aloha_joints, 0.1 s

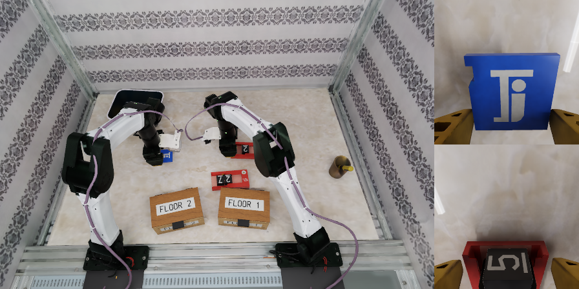R joints 32 143 129 -81 6 -55, 402 -76 35, -1 -13 -99, 100 -5 -1, 65. L joints -16 112 86 -63 4 71, 350 197 65, -1 -5 -100, -100 -7 1, 56. Camera -167 -41 893, 56 2 -83, -1 -100 -3
[-0.286, 1.950, 1.493, -1.103, 0.068, 1.235, 0.60, 0.560, 2.493, 2.245, -1.405, 0.104, -0.955, 0.70]

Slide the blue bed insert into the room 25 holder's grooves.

[-0.286, 1.950, 1.493, -1.103, 0.068, 1.235, 0.52, 0.554, 2.483, 2.227, -1.394, 0.097, -0.944, 0.69]
